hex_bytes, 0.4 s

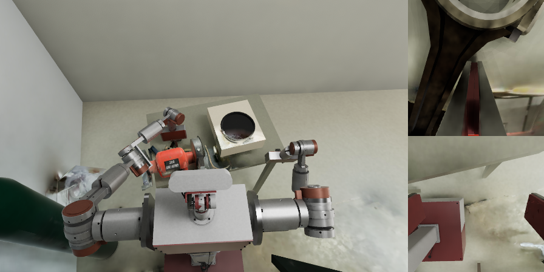R 404 1233 576, -1 97 24, 100 0 3, 84. L -180 1335 744, 6 99 -13, 99 -5 13, 0. Camera 1359, 0 86 52, 100 0 0

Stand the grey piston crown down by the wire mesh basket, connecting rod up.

8008008008008008000008387937DD890840806FFF
